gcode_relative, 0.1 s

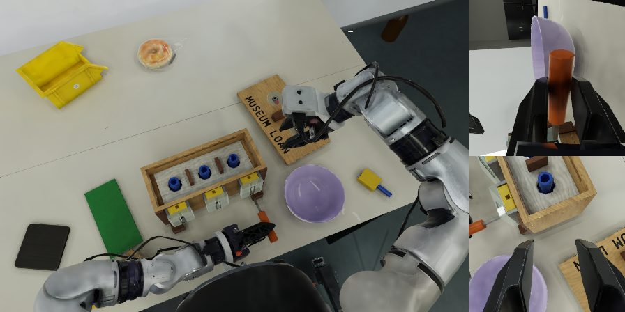R 311 -178 177, 17 60 -78, 95 -32 -4, 34. L 178 -99 65, 7 -97 -25, -2 25 -97, 17. Camera 82 8 688, 40 -14 -91, -34 -94 0

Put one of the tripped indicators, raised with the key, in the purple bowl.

T1 G91 G1 X-7.5 Y6.5 Z-5.5 A3.7 B-0.7 C4.2 S34.2
T2 G91 G1 X0.0 Y0.0 Z0.0 A0.0 B0.0 C0.0 S0.0
